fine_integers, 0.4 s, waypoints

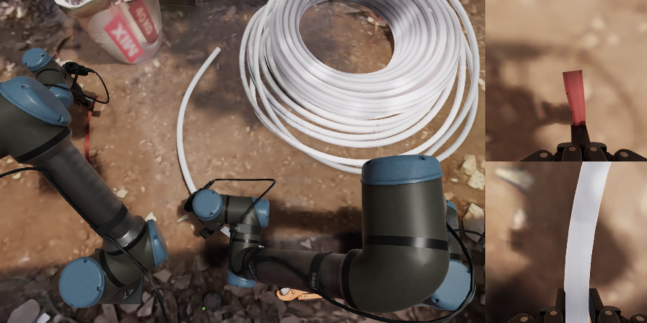R 162 137 72, -6 -1 -100, 74 -67 -4, 24. L 619 665 40, -2 -6 -100, -22 -97 6, 1. Camera 77 43 1131, 28 1 -96, 1 -100 -1
16227,13671,7165,-28495,-12740,941,2438,61910,66535,3963,30603,-3388,-143,142

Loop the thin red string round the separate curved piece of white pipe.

16252,13773,8019,-28429,-12717,1064,0,61882,65702,5042,30681,-3395,-122,5
